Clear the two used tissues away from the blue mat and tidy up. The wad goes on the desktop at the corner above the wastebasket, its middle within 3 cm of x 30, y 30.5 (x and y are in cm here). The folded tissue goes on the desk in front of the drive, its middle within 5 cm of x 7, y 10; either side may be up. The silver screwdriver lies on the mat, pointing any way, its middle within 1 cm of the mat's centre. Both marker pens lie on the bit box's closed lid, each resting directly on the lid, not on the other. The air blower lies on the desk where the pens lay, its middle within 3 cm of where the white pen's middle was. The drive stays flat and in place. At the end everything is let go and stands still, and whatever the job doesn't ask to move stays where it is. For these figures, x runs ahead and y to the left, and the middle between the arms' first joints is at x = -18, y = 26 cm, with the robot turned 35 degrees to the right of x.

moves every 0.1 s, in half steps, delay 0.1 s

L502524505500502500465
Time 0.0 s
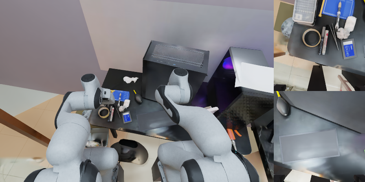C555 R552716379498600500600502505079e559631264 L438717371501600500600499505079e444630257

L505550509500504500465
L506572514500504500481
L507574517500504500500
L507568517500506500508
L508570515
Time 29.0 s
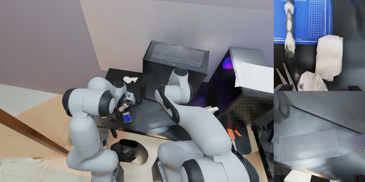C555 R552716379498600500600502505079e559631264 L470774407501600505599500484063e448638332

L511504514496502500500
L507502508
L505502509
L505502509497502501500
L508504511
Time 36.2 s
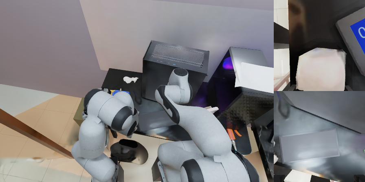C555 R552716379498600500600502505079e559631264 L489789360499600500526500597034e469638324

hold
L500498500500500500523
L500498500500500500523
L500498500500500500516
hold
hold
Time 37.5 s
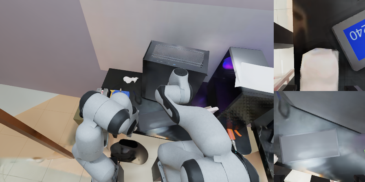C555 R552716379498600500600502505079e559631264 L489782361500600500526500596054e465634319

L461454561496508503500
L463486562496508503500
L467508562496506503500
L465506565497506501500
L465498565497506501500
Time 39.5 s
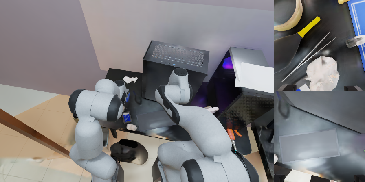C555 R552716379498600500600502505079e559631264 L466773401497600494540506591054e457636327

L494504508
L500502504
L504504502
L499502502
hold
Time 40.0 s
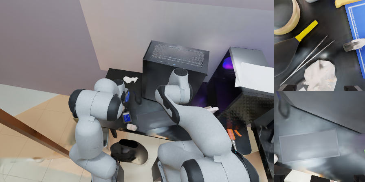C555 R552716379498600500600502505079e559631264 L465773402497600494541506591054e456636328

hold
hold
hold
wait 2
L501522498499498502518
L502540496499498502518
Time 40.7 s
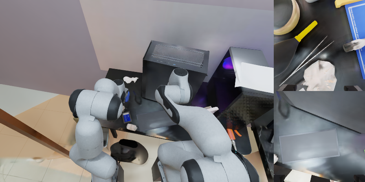C555 R552716379498600500600502505079e559631264 L464773402497600494541506591058e457637329

L501548498500498500510
L502536501501496498500
L499516502
L500514500
L501516498
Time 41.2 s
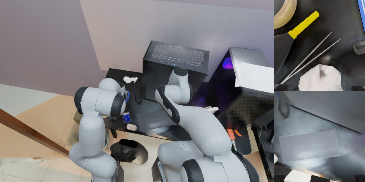C555 R552716379498600500600502505079e559631264 L465782402497600493538507592071e459641334

L500518500
L500514500
L500512500
L500514500
L500512500
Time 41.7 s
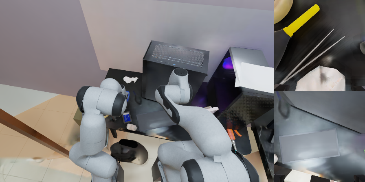C555 R552716379498600500600502505079e559631264 L465786401497600493538507592071e460643337

L499506502
hold
hold
hold
hold
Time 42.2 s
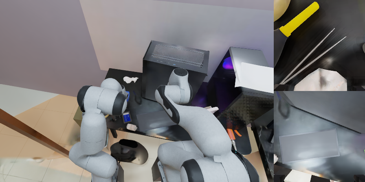C555 R552716379498600500600502505079e559631264 L464787402497600494538507592071e460644338

L500500500500500500460
L500500500500500500460
L500500500500500500470
L500500500500500500491
L500500500500500500493
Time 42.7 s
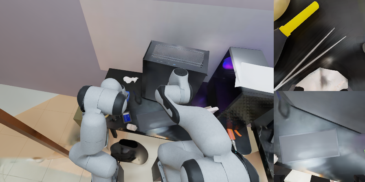C555 R552716379498600500600502505079e559631264 L465787402497600494538507592034e460643337

L500500500500500500493
L500500500500500500493
L502474501
L501448503
L483416494500494500490
L463408484499488502490
L443444472499488502490
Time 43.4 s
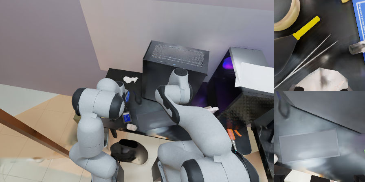C555 R552716379498600500600502505079e559631264 L463775402498600494536506593034e457638331

L439482465499490502490
L435508465499492502490
L459502480
L461494481500494500490
L452496474500492500490
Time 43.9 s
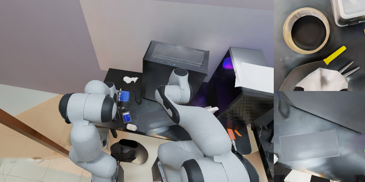C555 R552716379498600500600502505079e559631264 L449770395498600494528507596034e450632323

L431502464500490500490
L454498480
L461498479500496500490
L453500477499492502490
L430500465499490502490
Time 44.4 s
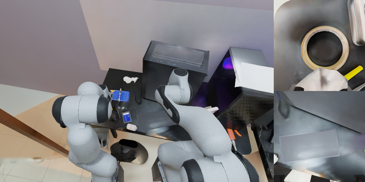C555 R552716379498600500600502505079e559631264 L437771389499600493521507598034e446631320

L455496478
L463498480500496500490
L453500477500492500490
L428500465500490500490
L453498477
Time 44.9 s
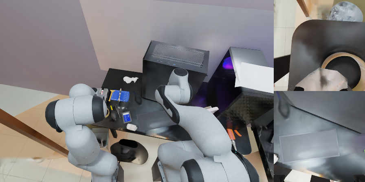C555 R552716379498600500600502505079e559631264 L423771382499600493514507599034e441630318

L470518483500494500490
L470536485499492502490
L457546479501492503490
L474524489
L498520499501498498490
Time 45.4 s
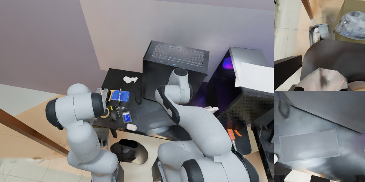C555 R552716379498600500600502505079e559631264 L413777376499600493508507599033e440632322

L505526503498496499490
L499534502
L498528504
L501520503503498499490
L498512499
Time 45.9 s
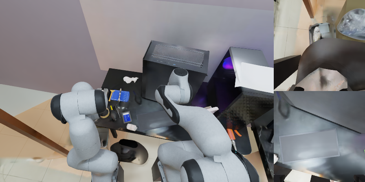C555 R552716379498600500600502505079e559631264 L413783377499600493505507600033e440635329

L498514499
L500514500
L501516503
L499516502
L499510502
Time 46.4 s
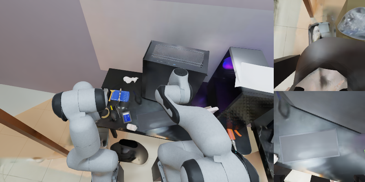C555 R552716379498600500600502505079e559631264 L413786376499600494505507600033e439637332

L499506502500500500504
hold
hold
L500502500498500499490
hold
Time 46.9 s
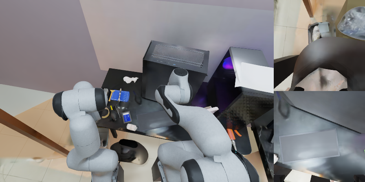C555 R552716379498600500600502505079e559631264 L413787376499600494505506600033e439638333

L499500502500500500504
hold
hold
L501500498500500500490
hold
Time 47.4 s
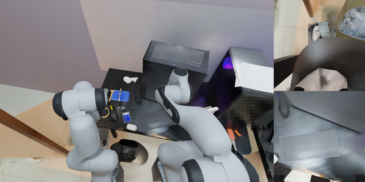C555 R552716379498600500600502505079e559631264 L413787377499600493505507600033e439638333

L500500500500500500504
hold
L500500500500500500534
L500500500500500500534
L500500500500500500524
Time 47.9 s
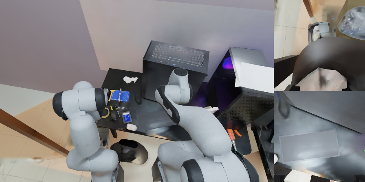C555 R552716379498600500600502505079e559631264 L413787376499600493505507600053e439638333

hold
hold
hold
hold
hold
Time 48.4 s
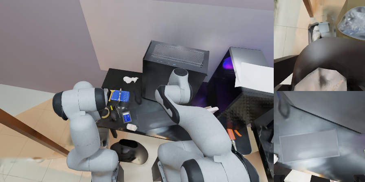C555 R552716379498600500600502505079e559631264 L413787376499600493505507600065e439637332

hold
L500474500
L500450500
L504412497
L502396496
L500412496
L498438495
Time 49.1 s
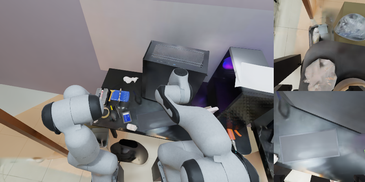C555 R552716379498600500600502505079e559631264 L413770377499600494505506600065e438629316

L502478496
L504496500
hold
hold
hold
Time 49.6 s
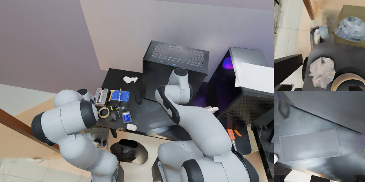C555 R552716379498600500600502505079e559631264 L413764376499600493505507600065e435627307

hold
hold
hold
hold
hold
hold
